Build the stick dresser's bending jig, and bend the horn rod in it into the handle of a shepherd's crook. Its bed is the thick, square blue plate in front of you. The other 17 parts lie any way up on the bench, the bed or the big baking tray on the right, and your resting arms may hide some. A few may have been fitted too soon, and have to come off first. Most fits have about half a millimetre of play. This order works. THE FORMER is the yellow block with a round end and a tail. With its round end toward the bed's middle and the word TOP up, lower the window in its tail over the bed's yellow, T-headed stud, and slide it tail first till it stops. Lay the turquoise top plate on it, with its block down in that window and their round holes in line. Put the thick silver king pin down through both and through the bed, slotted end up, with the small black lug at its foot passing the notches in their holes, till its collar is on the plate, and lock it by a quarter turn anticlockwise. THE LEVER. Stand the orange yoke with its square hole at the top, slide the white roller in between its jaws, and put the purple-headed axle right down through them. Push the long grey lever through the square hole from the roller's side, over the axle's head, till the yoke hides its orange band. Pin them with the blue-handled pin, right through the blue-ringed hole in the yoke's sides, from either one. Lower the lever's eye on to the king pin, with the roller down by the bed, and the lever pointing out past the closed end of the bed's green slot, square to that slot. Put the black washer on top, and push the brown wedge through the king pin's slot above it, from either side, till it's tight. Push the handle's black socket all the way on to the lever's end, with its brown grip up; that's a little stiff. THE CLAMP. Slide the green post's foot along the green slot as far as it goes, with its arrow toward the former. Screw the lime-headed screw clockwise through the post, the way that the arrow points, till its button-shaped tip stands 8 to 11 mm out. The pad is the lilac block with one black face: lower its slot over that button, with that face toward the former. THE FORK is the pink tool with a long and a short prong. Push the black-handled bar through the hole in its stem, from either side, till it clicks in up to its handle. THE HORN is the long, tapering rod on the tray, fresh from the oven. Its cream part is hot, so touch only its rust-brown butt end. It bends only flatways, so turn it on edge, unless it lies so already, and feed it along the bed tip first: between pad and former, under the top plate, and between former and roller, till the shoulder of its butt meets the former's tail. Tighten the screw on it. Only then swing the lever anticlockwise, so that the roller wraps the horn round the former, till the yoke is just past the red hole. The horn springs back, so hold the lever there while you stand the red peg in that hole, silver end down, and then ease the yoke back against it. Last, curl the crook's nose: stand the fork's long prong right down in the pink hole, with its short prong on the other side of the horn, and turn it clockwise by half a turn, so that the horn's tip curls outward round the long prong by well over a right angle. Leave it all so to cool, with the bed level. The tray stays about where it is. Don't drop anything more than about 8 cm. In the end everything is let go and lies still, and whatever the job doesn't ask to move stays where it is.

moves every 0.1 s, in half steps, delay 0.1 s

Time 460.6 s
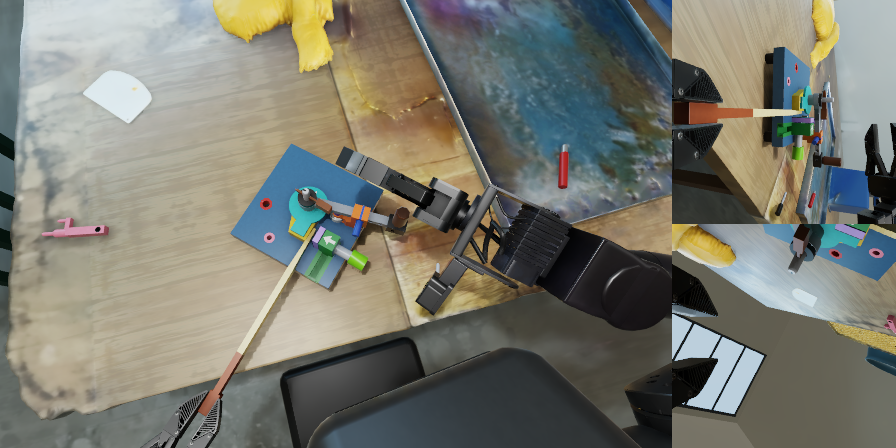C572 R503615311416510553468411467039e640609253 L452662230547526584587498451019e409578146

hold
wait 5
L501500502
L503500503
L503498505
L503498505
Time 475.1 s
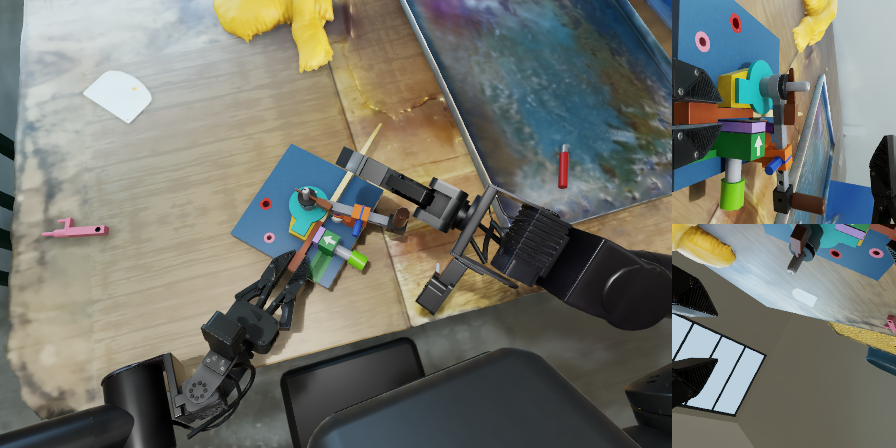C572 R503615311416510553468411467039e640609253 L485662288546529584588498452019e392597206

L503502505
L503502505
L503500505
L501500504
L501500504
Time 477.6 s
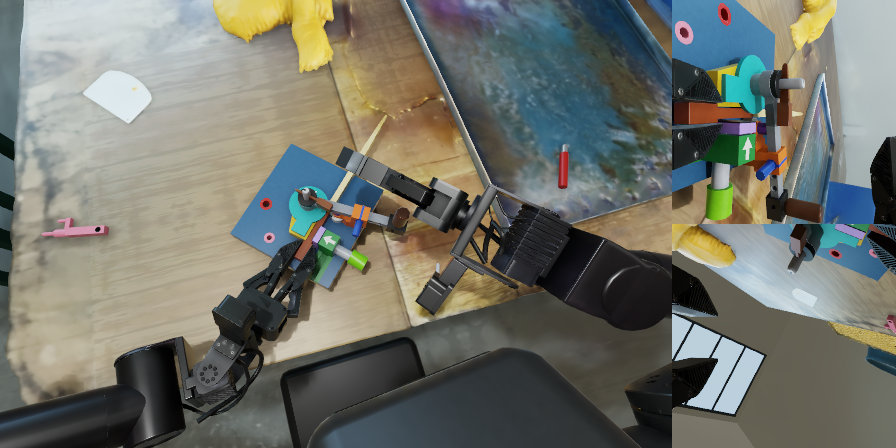C572 R503615311416510553468411467039e640609253 L488662292546529584588498452019e394598213

L500500500
hold
L498500500
L500500500
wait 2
L500500500500500500522
L500500500500500500522
L500500498500500500519
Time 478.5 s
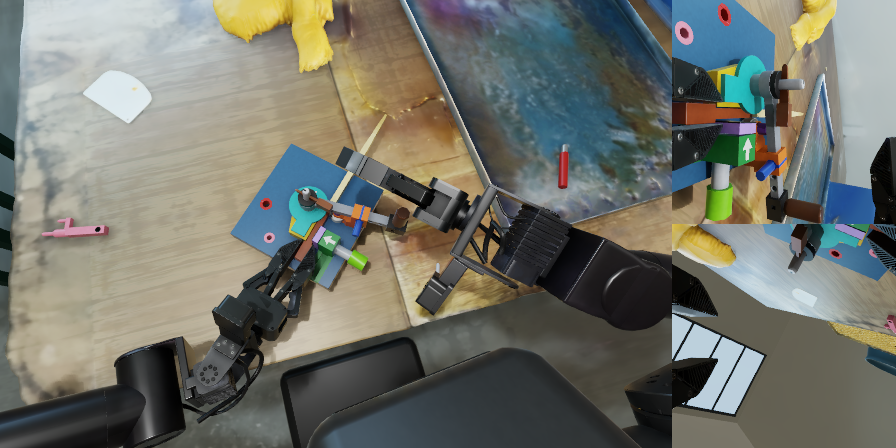C572 R503615311416510553468411467039e640609253 L488662292546529584588498452032e394598213

L500500498500500500508
hold
hold
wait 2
L498494500
L498486500
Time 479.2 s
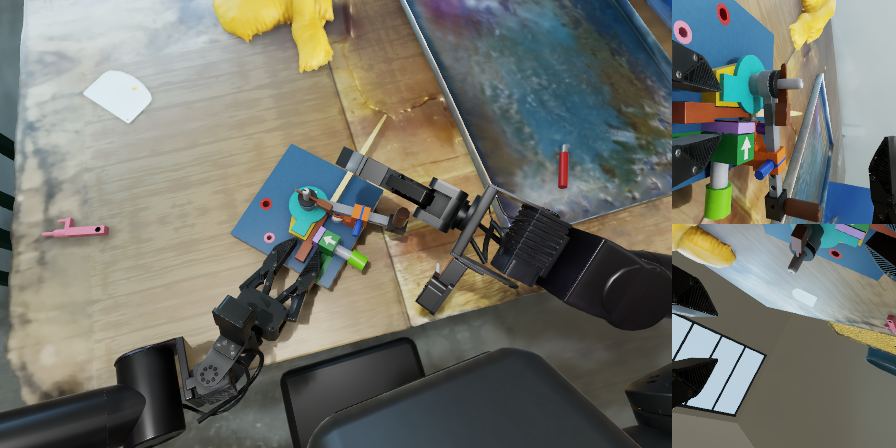C572 R503615311416510553468411467039e640609253 L488662292546529584588498452039e393597211

L500464502
L500446502
L499436504
L497434503
L497458503
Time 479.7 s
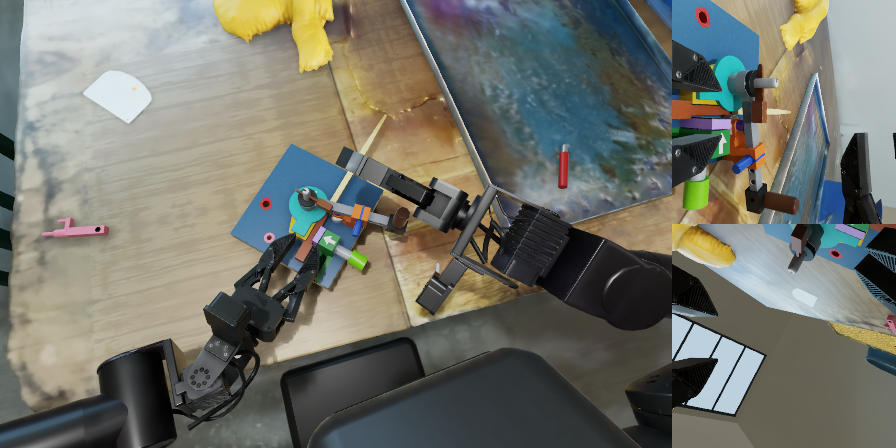C572 R503615311416510553468411467039e640609253 L488651292546530583588497452039e392593206

L497480505
hold
hold
hold
L498498501e500500498
L494494507502498499500e500504490
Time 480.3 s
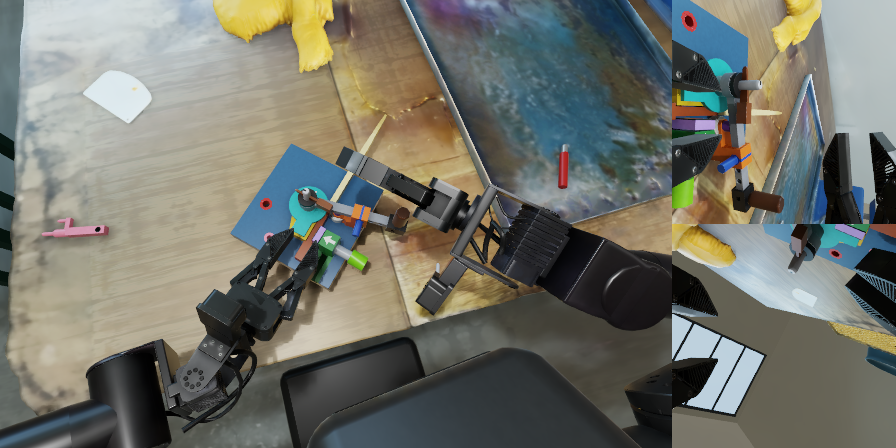C572 R503615311416510553468411467039e640609253 L488648292546529584588498452039e391592202

L485488511505498497500e499508479
L476484515505498497500e500508465
L461480520509494498500e500506455
L446480520511492498500e502504447
L432484517510492502500e502498439
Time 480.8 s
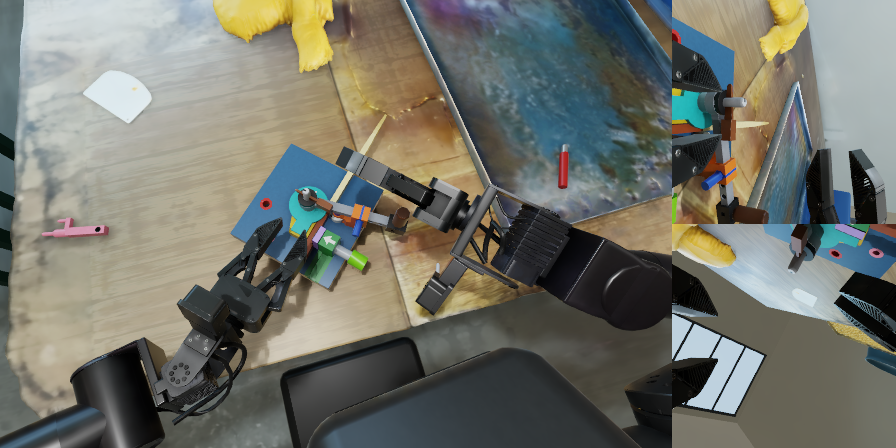C572 R503615311416510553468411467039e640609253 L481643296545522587589499454039e391592194

L419486514508492508500e503488433
L407488509507492512500e506478430
L399492503506494518500e508468432
L394490496507496522500e511456435
L394494488504498528500e512442441
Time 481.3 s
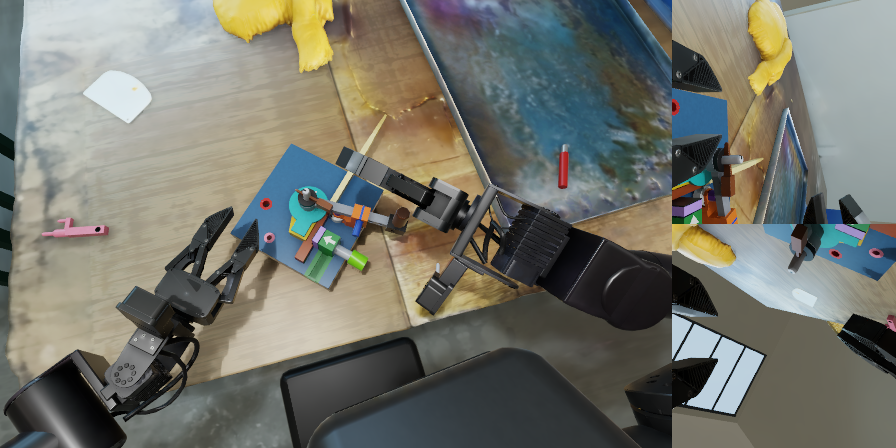C572 R503615311416510553468411467039e640609253 L459638299539519590590513458039e393586179

L400504479499500533500e514432450
L408504472496504536500e515426460
L419502471492508535500e517422471
L429500471490512535500e518420484
L442500474490514535500e518424494
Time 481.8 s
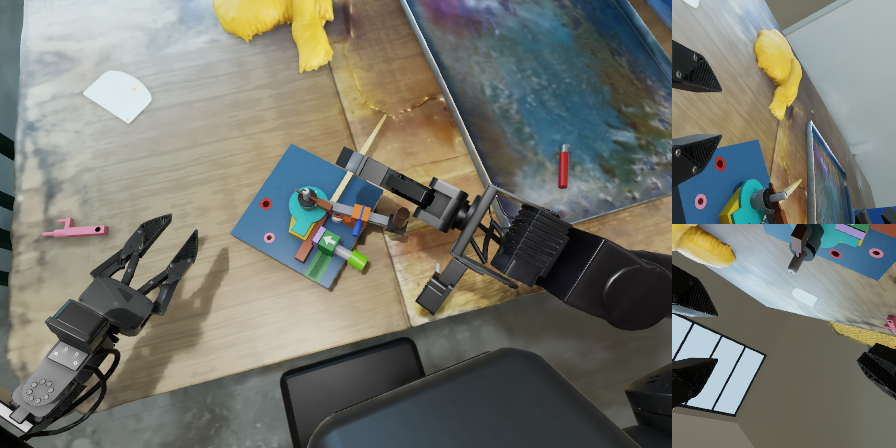C572 R503615311416510553468411467039e640609253 L439637293537533587580537452039e396570170

L454504477490514533500e516432502
L466504480489514528500e515440508
L475504484491512522500e514450511
L484502488492510517500e510462511
L492502492494506509500e507478506
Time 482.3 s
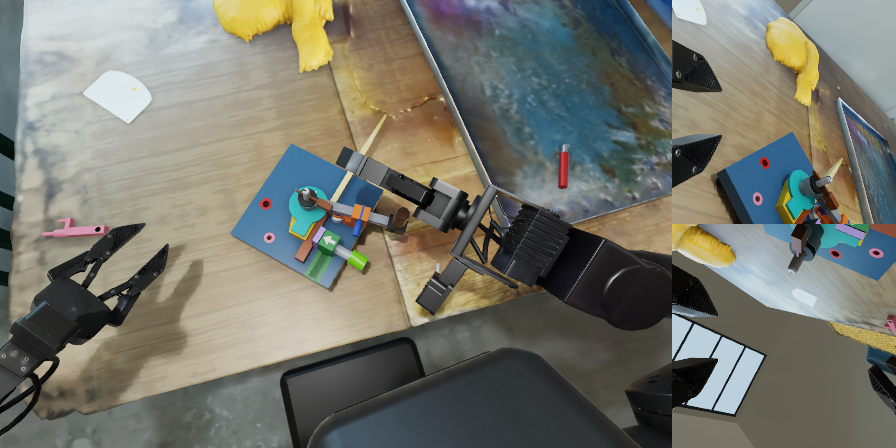C572 R503615311416510553468411467039e640609253 L431637289538547580564549441039e400557170

L497502497e503490503
hold
hold
hold
hold
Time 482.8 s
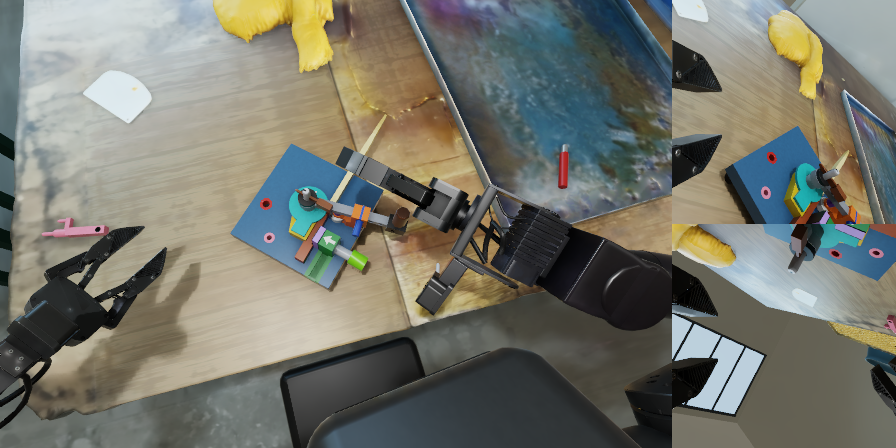C572 R503615311416510553468411467039e640608252 L431637288538549579563549439039e400555171

R503504503500502498500e500498498
R516514510501506494500e507486497
R534528520505510487500e514470495
R553540529507514479500e520452492
R568546534508518473500e522434493
R578546535511518470500e522418495
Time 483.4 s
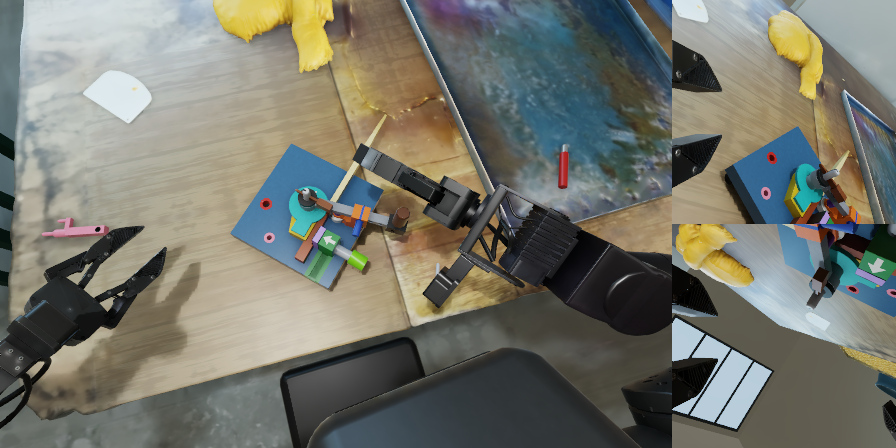C572 R513622318424518563453418466039e643599252 L431637288538549579563549439039e400555171

R585546532512518466500e516406500
R590540529515516462500e509394504
R585524524519512461500e499384512
R571516512519508461500e483378527
R551512500519500463500e467378537
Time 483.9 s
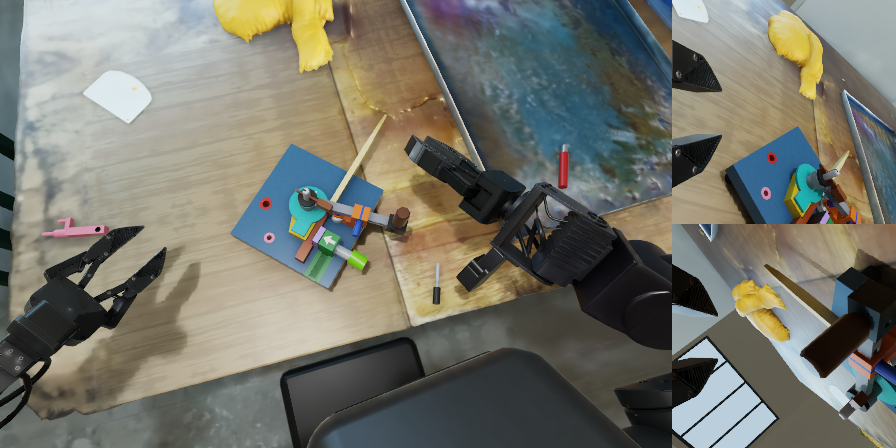C572 R534629326441528576426444463039e643574254 L431637288538549579563549439039e400555171

R533504491519494463500e450382546
R514498483518488465500e434390554
R489494469517482471500e418404561
R469500458514478476500e406420568
R452506444508472481500e395436570
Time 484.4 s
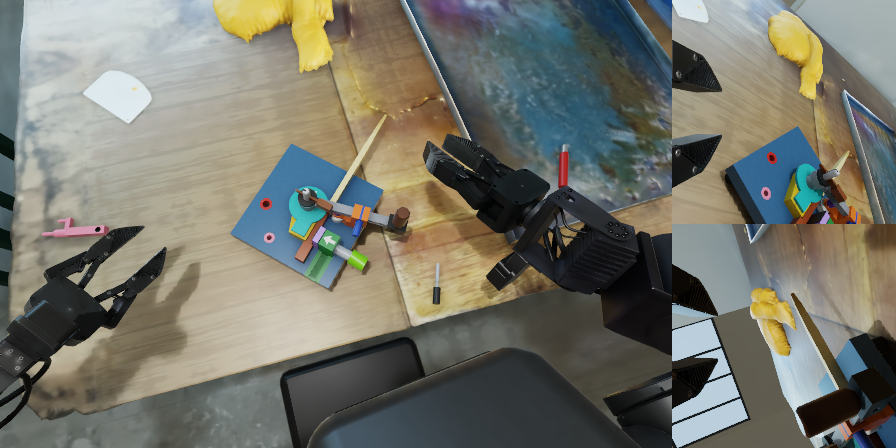C572 R536626321441529575420472447039e627548267 L431637288538549579563549439039e400555171

R442512433504470484500e388450566
R439514426498468489500e387466562
R437518420496468493500e388480556
R441518417493470494500e394494551
R447520420491474496500e402502541
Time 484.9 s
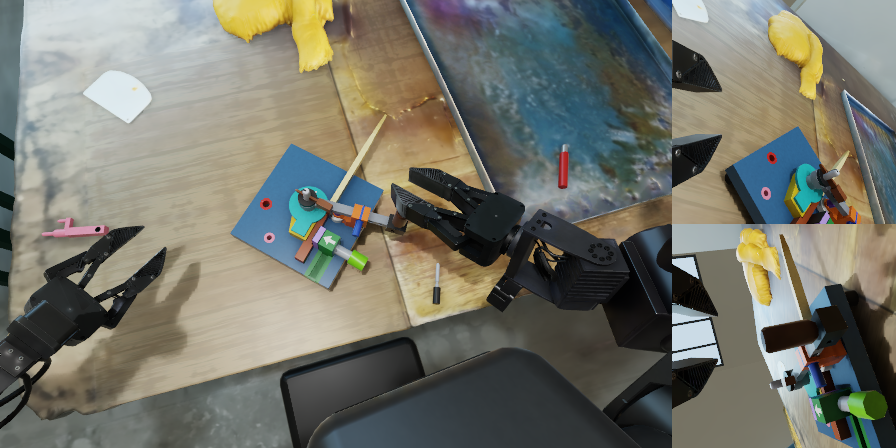C572 R521628303425534557435479427039e601539281 L431637288538549579563549439039e400555171

R456518426490478498500e414508533
R464516436490480500500e431510525
R474512451490486500500e449508517
R484506470494492501500e470504507
R493502486e487502503
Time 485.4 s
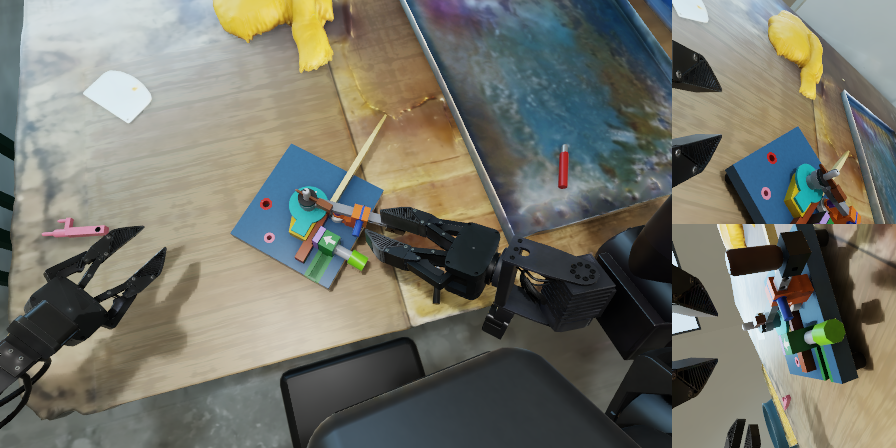C572 R513631290418538543446474420039e585540287 L431637288538549579563549439039e400555171

R497502497
R498500500
hold
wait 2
R499508496500498498500e500502502
R500530484499494494500e510518511
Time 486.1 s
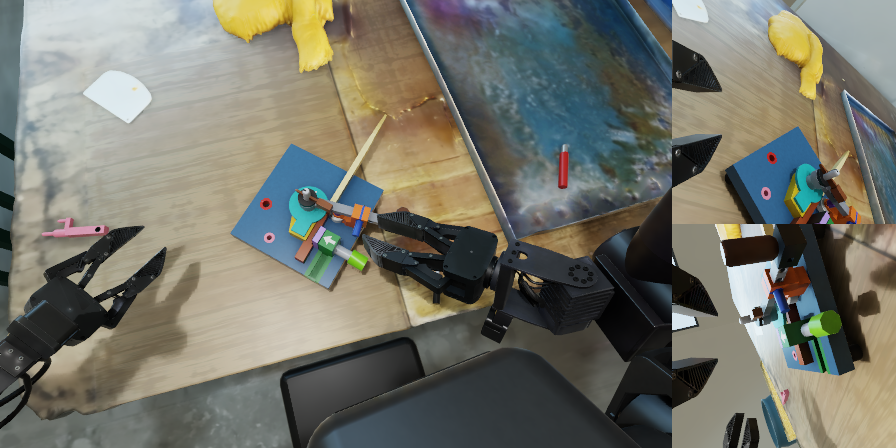C572 R513631289418538542446474420039e585543288 L431637288538549579563549439039e400555171

R501556469500490490500e526540520
R502572464503488486500e539560526
R505580468509490486500e547572525
R507578477515492487500e552580522
R509572490517494488500e552578516
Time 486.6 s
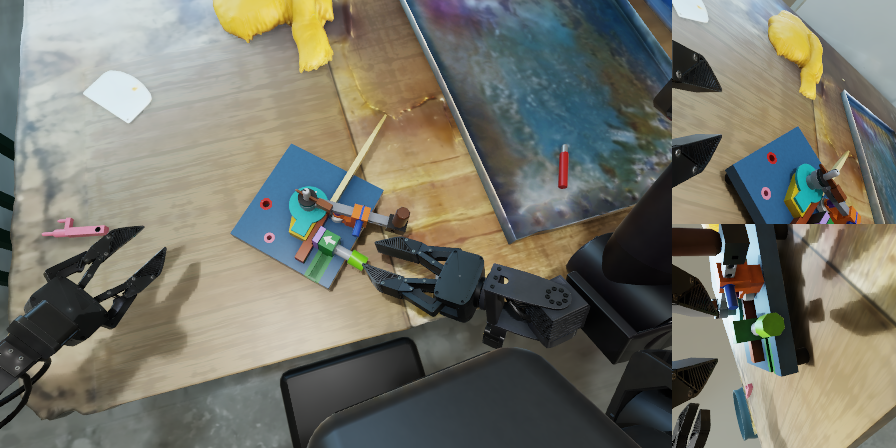C572 R514649282420546538451487414039e593554292 L431637288538549579563549439039e400555171

R508560502519498490500e545568508
R508544508516500493500e536554504
R504526507509502496500e522534501
R503510505e510514500
hold
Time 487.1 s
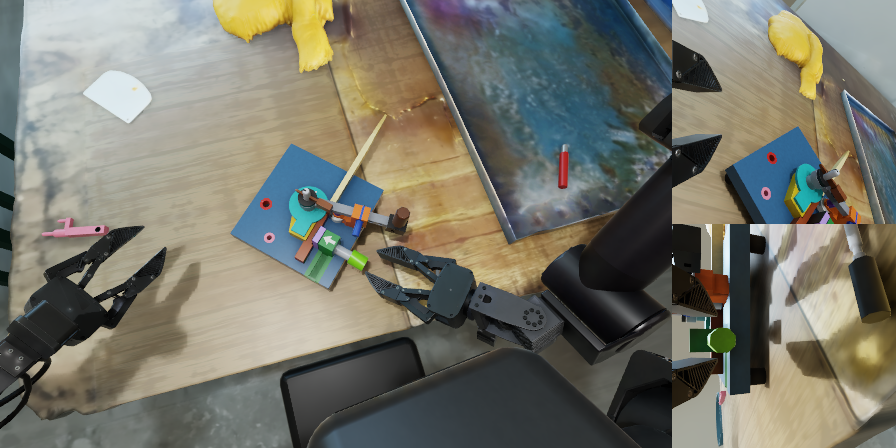C572 R516659283422546543451500413039e600566294 L431637288538549579563549439039e400555171

hold
hold
hold
R493504503500500500513
R488508506500498500513
R491506504500498500510
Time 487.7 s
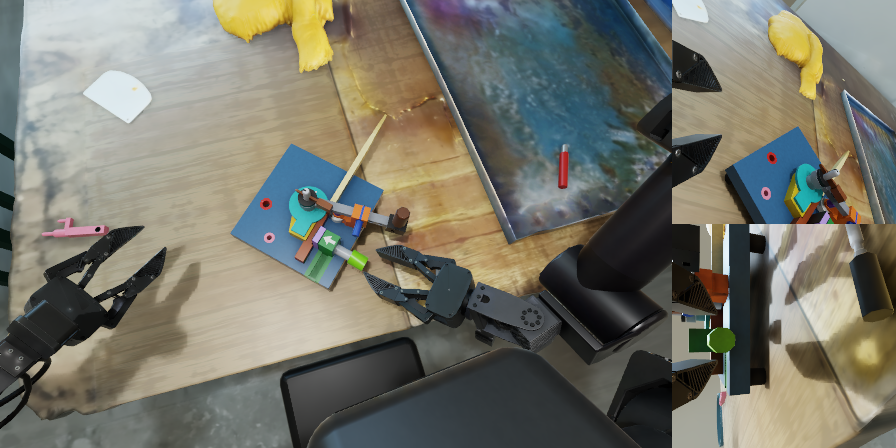C572 R515659283422546543452500412048e600567294 L431637288538549579563549439039e400555171

R491506504
R489506504
R489506504
R491506504
R491506504
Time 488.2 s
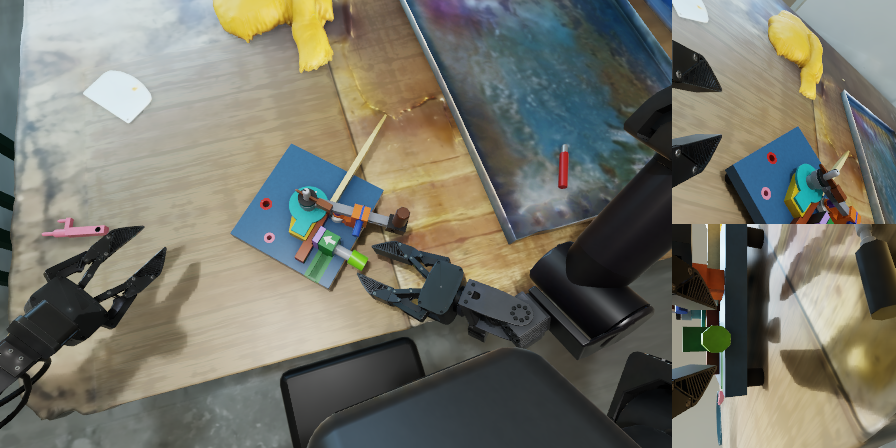C572 R513661284422546543452500412051e598568295 L431637288538549579563549439039e400555171

R491506502
R491506502
R493506503
R493504503
R495504503
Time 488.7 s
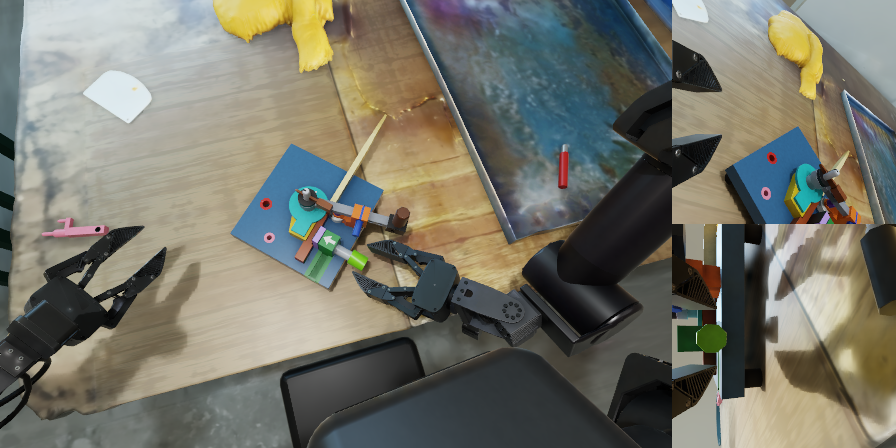C572 R511662285422546543452500412051e597569296 L431637288538549579563549439039e400555171

R495504503
R496504501
R496504501
R498502501
R496502501
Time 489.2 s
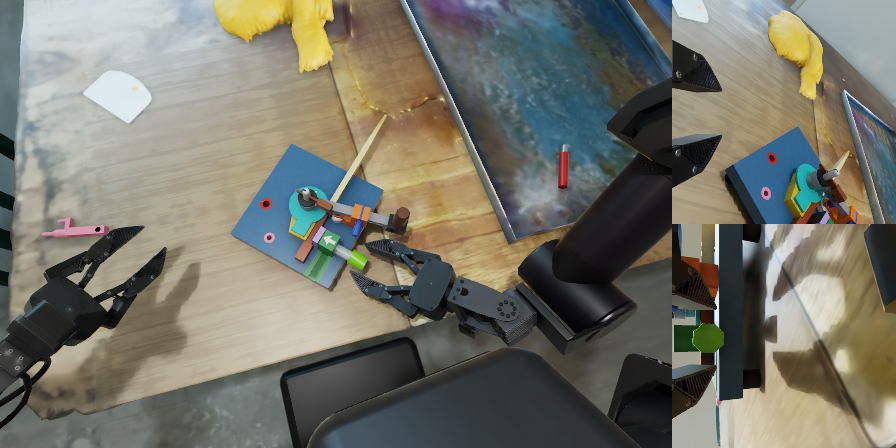C572 R510662286422546543452500412051e596570296 L431637288538549579563549439039e400555171

R496502501
R496504501
R496504501
R496504501
R495504503
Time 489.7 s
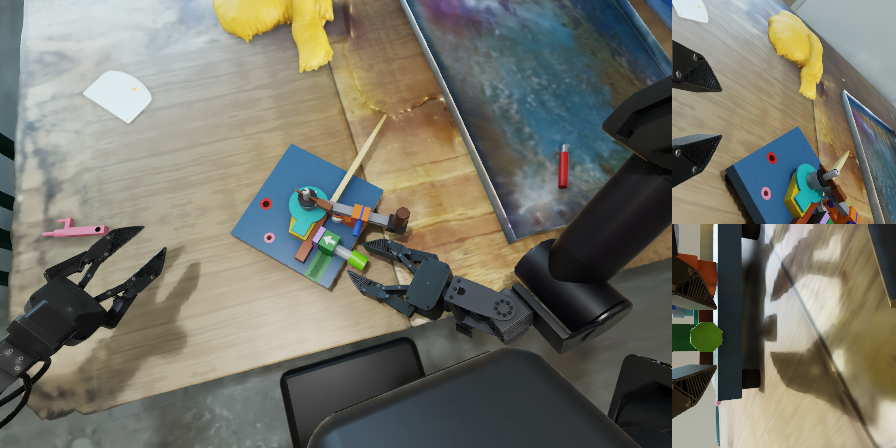C572 R509663286422546542452500412051e595570297 L431637288538549579563549439039e400555171

R497504503
R496502501
hold
hold
hold
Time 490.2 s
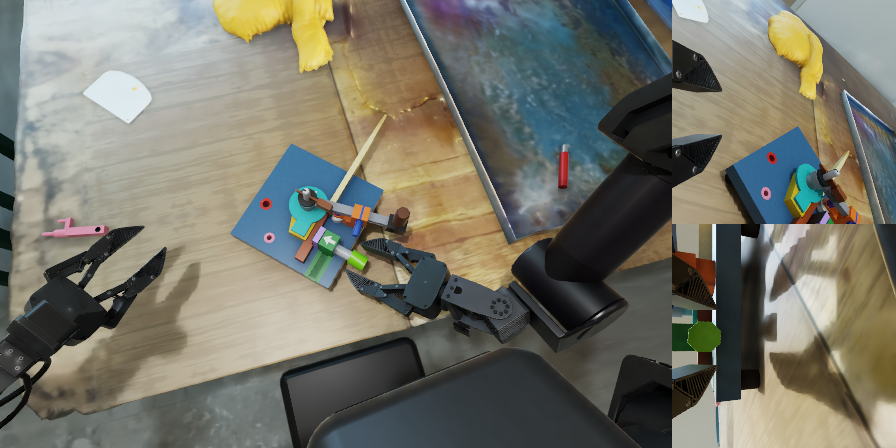C572 R508663286422546542452500412051e595571297 L431637288538549579563549439039e400555171

hold
R500502500500500500460
R500500500500500500460
R500500500500500500460
R500500500500500500475
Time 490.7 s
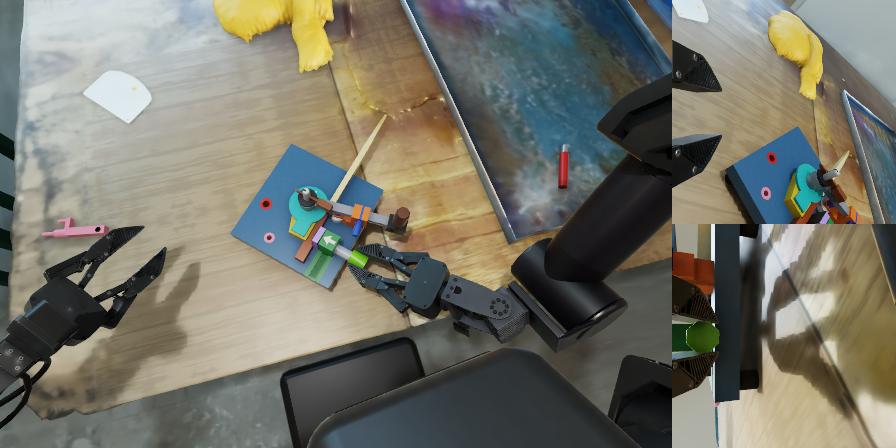C572 R508664286422546542452500412026e595571297 L431637288538549579563549439039e400555171

R500500500500500500475
R500500500500500500475
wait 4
R500498500
hold
R500496500490500506490
R500496500479500511490
R501498504476502513490
R501498504478502513490
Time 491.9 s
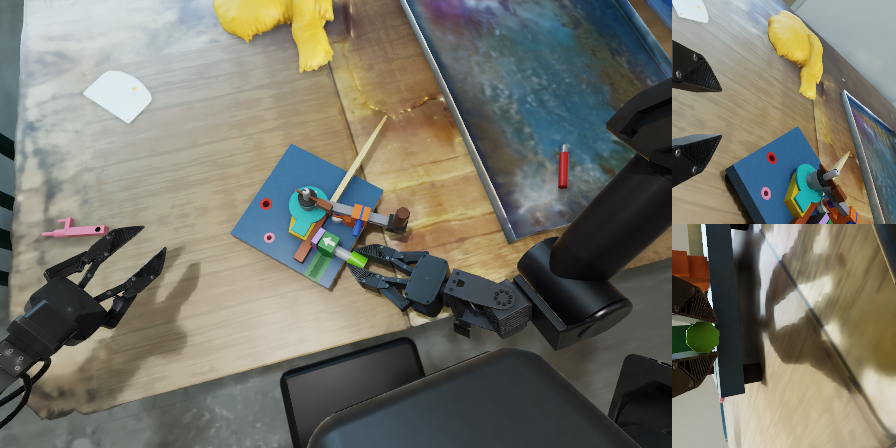C572 R508663285419546536453486413026e597570296 L430637288538549579563549439039e400555171

R501498504478500513490
R503496505476500513490
R503496505476502513490
R501496504478502513490
R501496504478502515490
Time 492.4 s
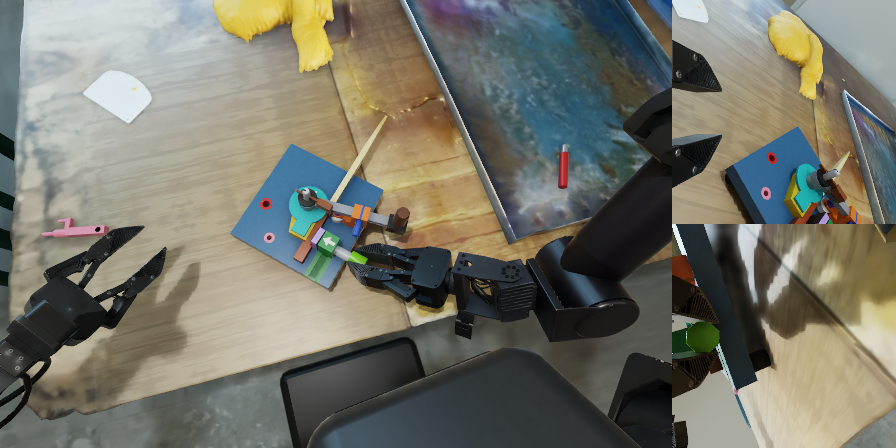C572 R508663285414543527456462418026e600570295 L430637288538549579563549439039e400555171

R501496504476502515490
R501496504476502513490
R501496502478502513490
R500496500478500513490
R500498502476500515490
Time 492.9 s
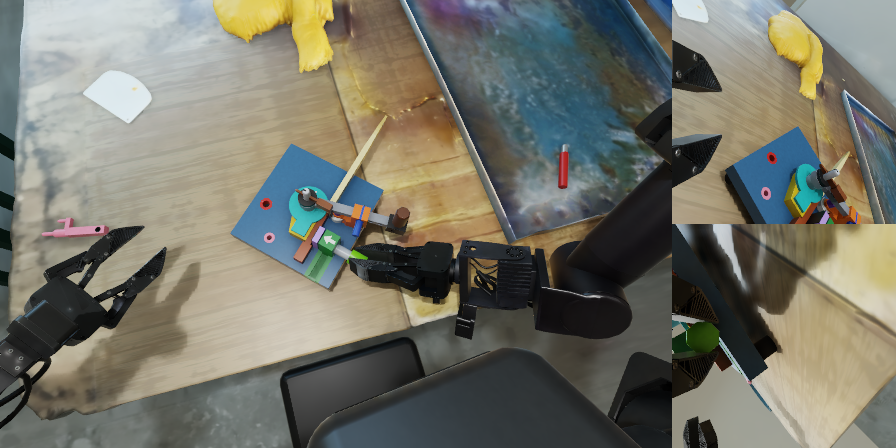C572 R508663286409537519461441429026e604571294 L430637288538549579563549439039e400555171

R500498502476500513490
R500496502476500513490
R500496502476500513490
R500496502478500513490
R500496502478500515490
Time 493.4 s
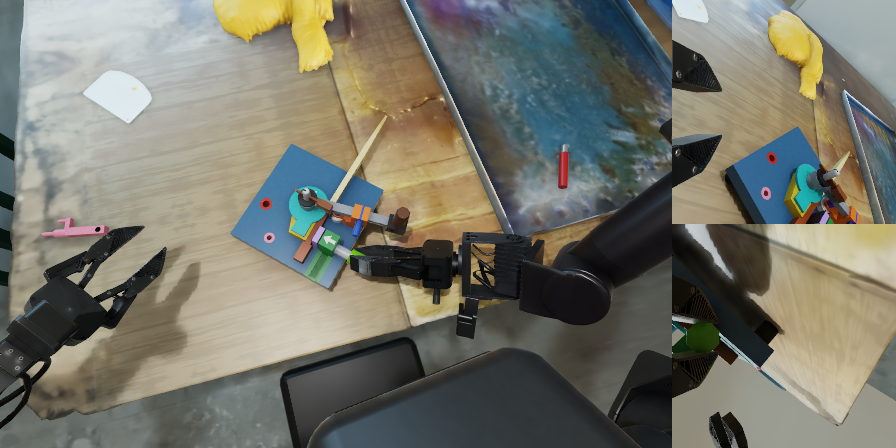C572 R508663286405530511469423444026e610573291 L430637288538549579563549439039e400555171

R500496500476502515490
R500498500476502515490
R500496502478500515490
R500496502478500515490
R500496500476500513490
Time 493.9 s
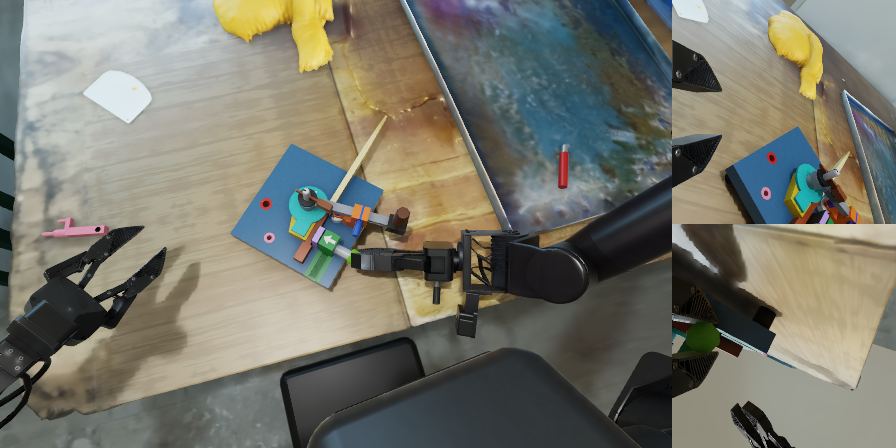C572 R508662286402520506480409463026e614577289 L430637288538549579563549439039e400555171

R500496500476500515490
R500496502478500515490
R500496502478500515490
R500496502476500515490
R500496502476500515490
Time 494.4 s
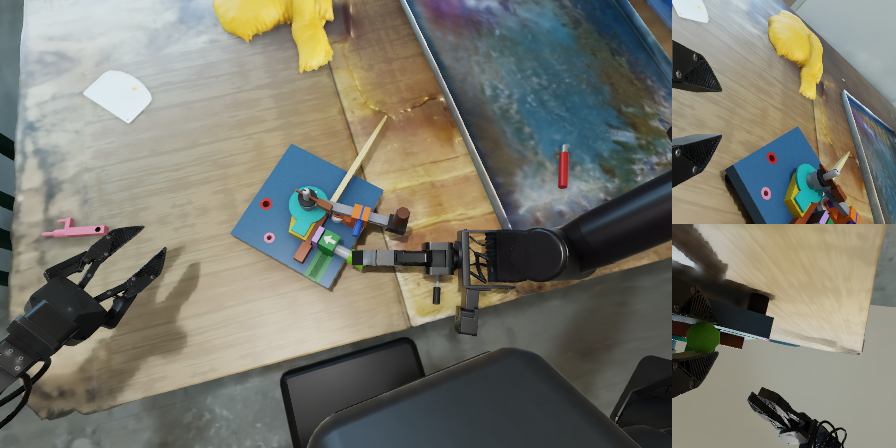C572 R508662286400509503491402484026e614581289 L430637288538549579563549439039e400555171

R500496502478500515490
R501496502478500515490
R501496502478500515490
R500496500488500509490
R500496500497500505490
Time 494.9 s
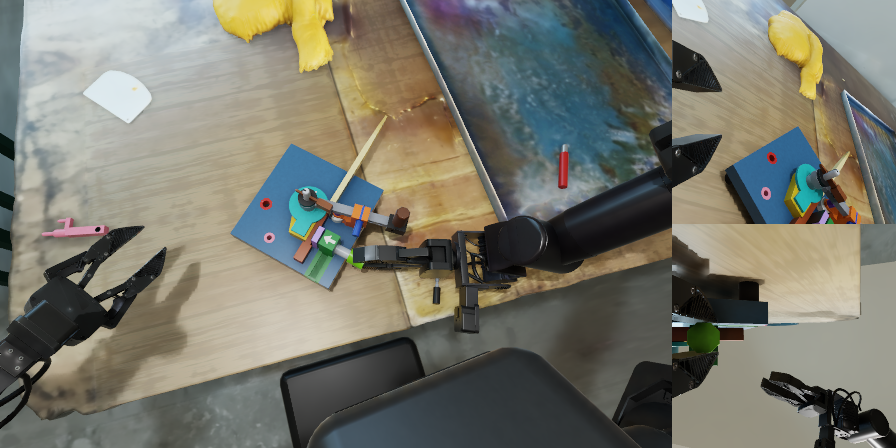C572 R508662286400499502501400502026e613586290 L430637288538549579563549439039e400555171

R500496500
R500494500
R500494500
R502494500
R502494500
R500496502
R500496500500500502515
R500496500500500502515
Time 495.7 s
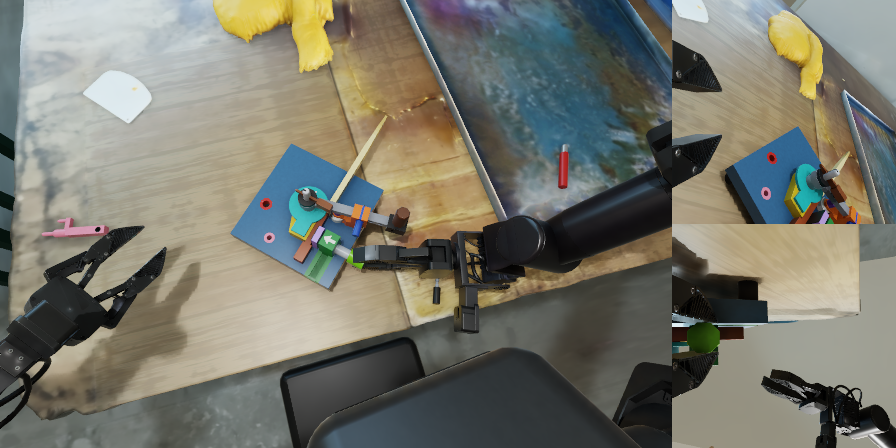C572 R508662286400498502502400503026e613587290 L430637288538549579563549439039e400555171

R500496500500500500513
R502500500500500500506
hold
hold
hold
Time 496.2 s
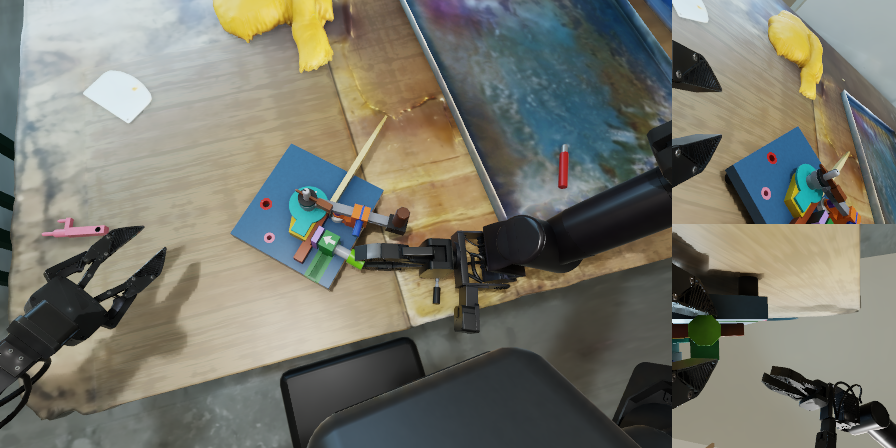C572 R508661287400497502503400503040e613586290 L430637288538549579563549439039e400555171

hold
R500504500512500491500
R500506500526500484500
R498496500519500490500
R500496500521500490500
R500498500530500484500
R500494500533502483500
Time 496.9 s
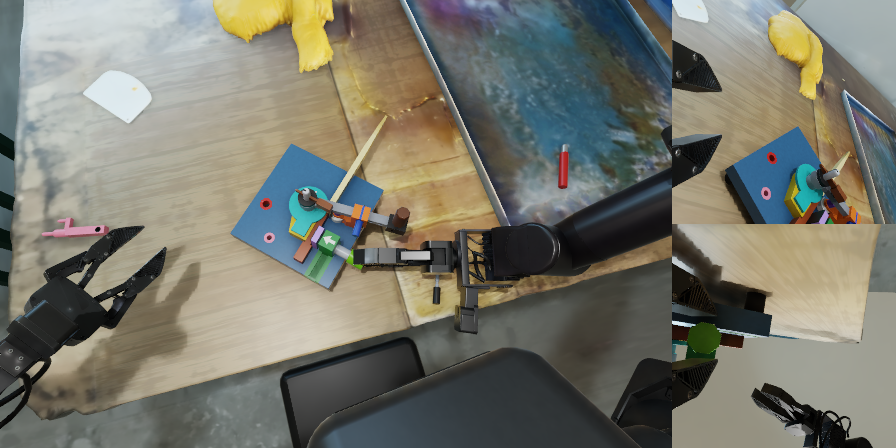C572 R508663286401511503489403480040e615582289 L430637288538549579563549439039e400555171

R498492500531500483500
R500494500531500483500
R500494500533500483500
R500496498533500483500
R499498498533500483500
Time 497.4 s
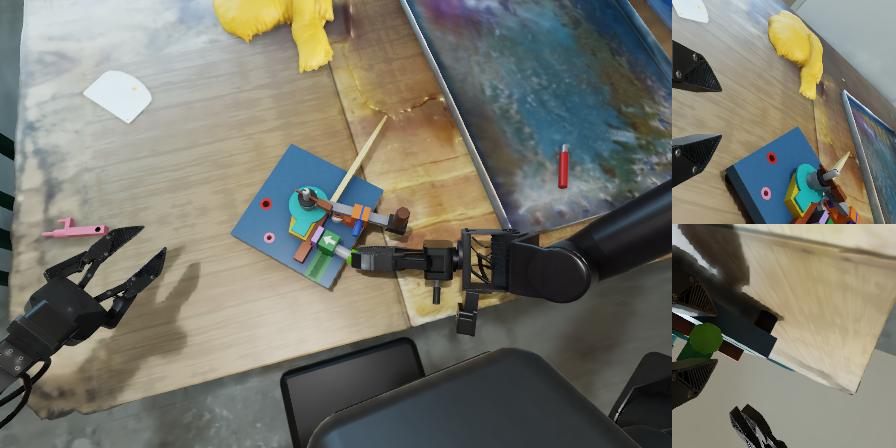C572 R508663287404525509473416452040e614575289 L430637288538549579563549439039e400555171

R499498498531500483500
R499498496531500483500
R501498496531498483500
R501500494531498483500
R500500498531500483500
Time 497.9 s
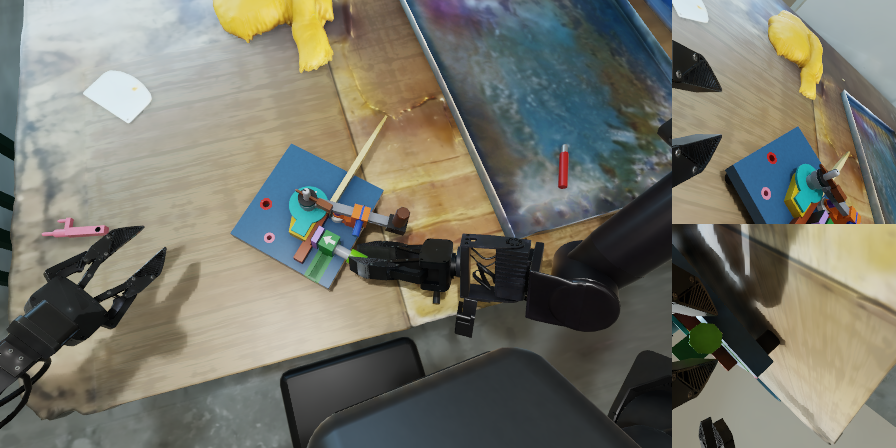C572 R508663287409537519461440430040e607572292 L430637288538549579563549439039e400555171

R501500496531500483500
R501502494531500483500
R499502496531500483500
R499502498531498481500
R496498499533498481500
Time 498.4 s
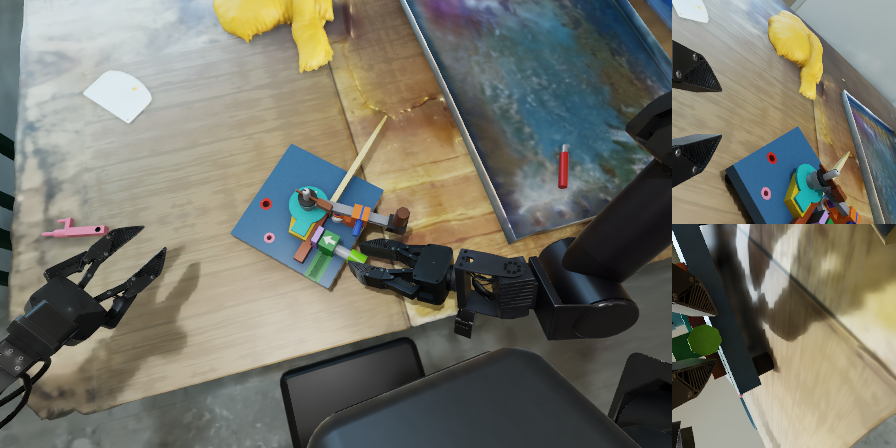C572 R509664287416545531453470417040e599571295 L430637288538549579563549439039e400555171

R495494497533498483500
R493496496530498484500
R493496494530498484500
R493496494531498483500
R494498492531498483500
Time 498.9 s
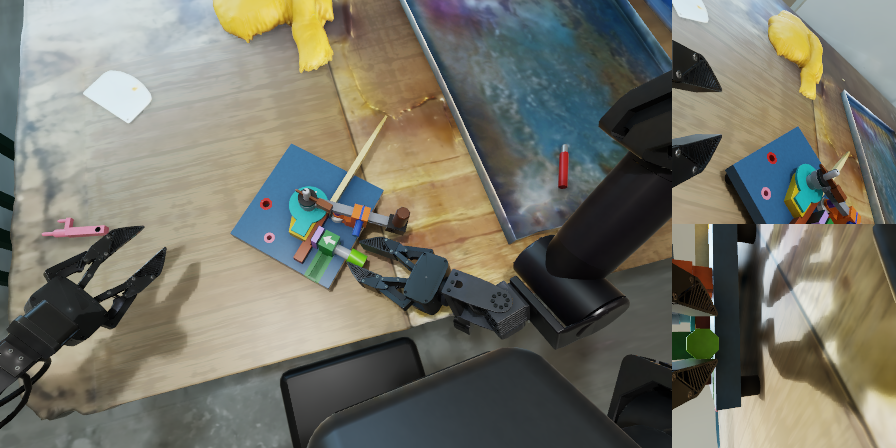C572 R509664288424547545451504413040e592570297 L430637288538549579563549439039e400555171

R494496492531498483500
R494498490516498491460
R494498490504498499460
R499500498500500500469
R500500500500500500474
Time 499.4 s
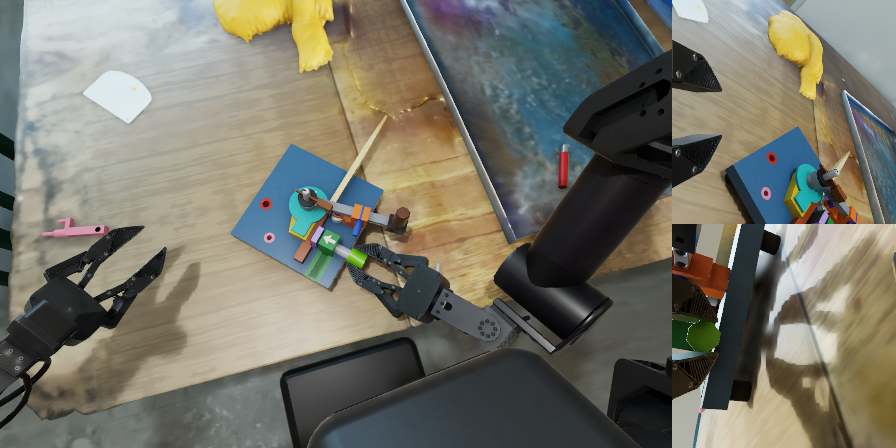C572 R508663287427545551452520414027e587570298 L430637288538549579563549439039e400555171

R500500500500500500474
R500500500500500500474
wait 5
R500498498
R500498498490500506490
R499498498479500511490
R501498504476502513490
R503498505478502513490
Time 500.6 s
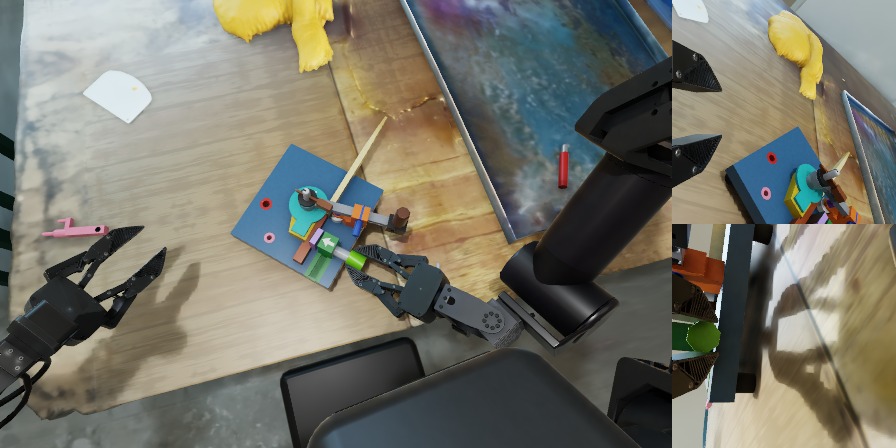C572 R508663286424547545452506413027e590570298 L430637288538549579563549439039e400555171

R503498505478502513490
R503498507476502513490
R503498507476502513490
R503498507478502513490
R503498505478500513490
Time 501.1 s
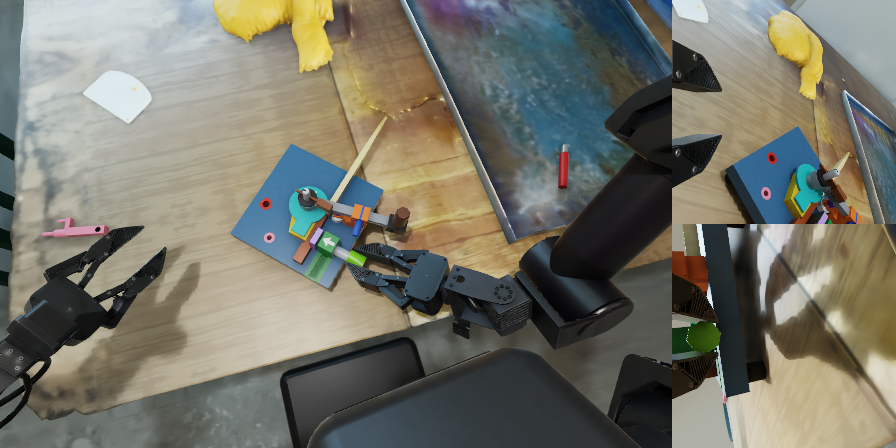C572 R508663286418546535452482414027e596570296 L430637288538549579563549439039e400555171

R503498505476500513490
R501498504476502513490
R501498504478502513490
R501498504478502513490
R501498502476500513490
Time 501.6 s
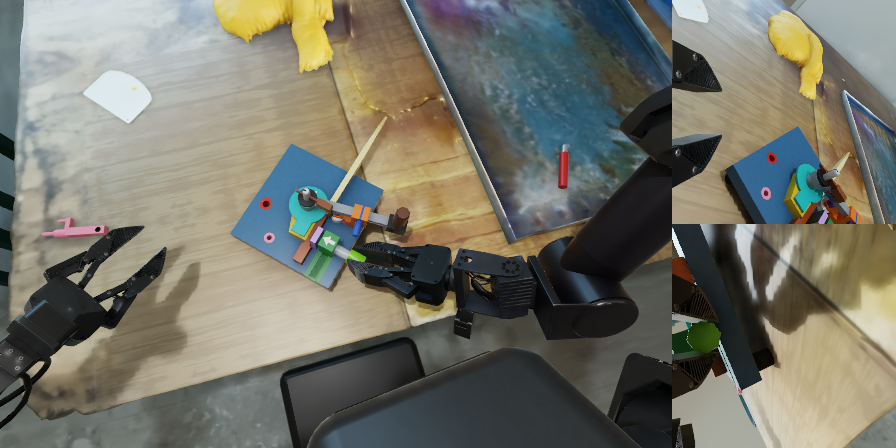C572 R508663286413542526456458421027e599570295 L430637288538549579563549439039e400555171

R502496500476500513490
R500496500476502513490
R500496502476502513490
R500498502476500513490
R500498502476500513490
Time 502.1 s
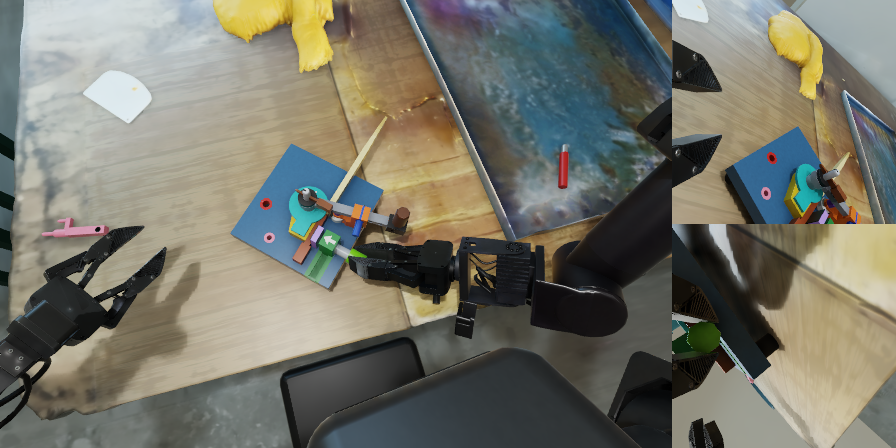C572 R508663286409537517462437433027e604570293 L430637288538549579563549439039e400555171

R500496502478500513490
R500496502478500513490
R500498502476502515490
R500498502476502515490
R500498502476500513490
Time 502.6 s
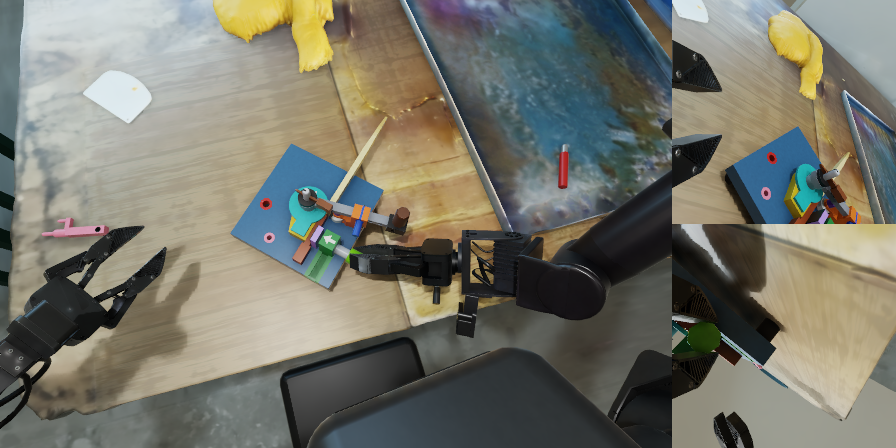C572 R508662287405528510471420448027e610572291 L430637288538549579563549439039e400555171

R500498502476500513490
R500498502476500515490
R500498502478500515490
R500498502478500513490
R500498502476500513490
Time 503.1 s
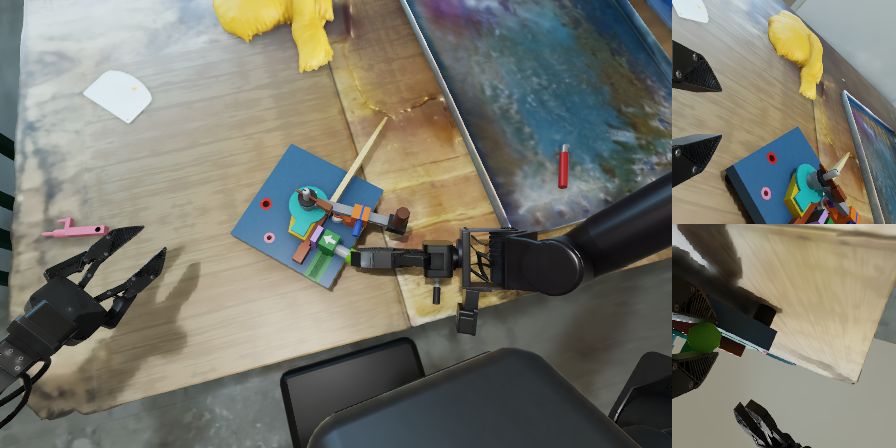C572 R508662287402519505481408467027e614577289 L430637288538549579563549439039e400555171

R500498502476500515490
R500498502476502515490
R500498502476502515490
R500498502478500515490
R500498502478500515490
